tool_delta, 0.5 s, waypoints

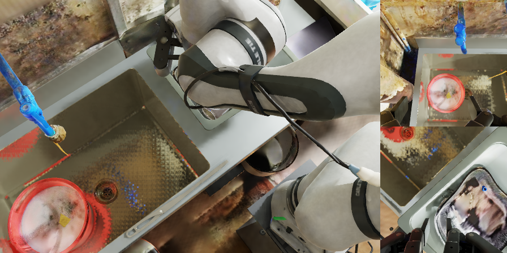R 31 729 370, 1 100 1, 13 -1 99, 29. L -401 550 36, -31 87 40, 79 0 61, 89. Camera 947, 0 94 34, 100 0 0

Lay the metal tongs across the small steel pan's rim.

R547342539500501439499
